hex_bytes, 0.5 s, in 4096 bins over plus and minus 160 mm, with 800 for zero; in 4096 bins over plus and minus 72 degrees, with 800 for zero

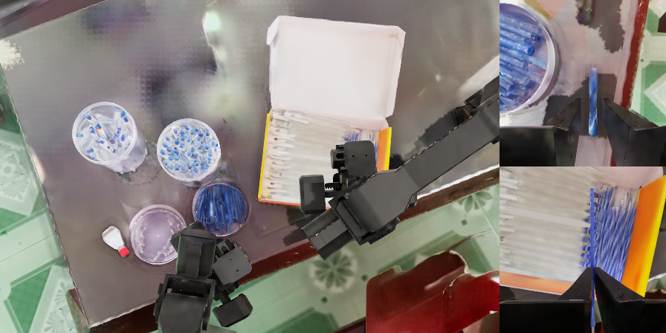R 175 1024 123, 1 96 29, 100 -3 6, 0. L -50 1115 -11, 26 92 30, 52 13 -85, 18. Camera 1130, 0 99 15, 100 0 0

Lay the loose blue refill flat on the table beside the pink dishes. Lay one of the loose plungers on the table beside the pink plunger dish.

6D34567DF8FF75B462FFF7BD6DB4378C38666A8C1C
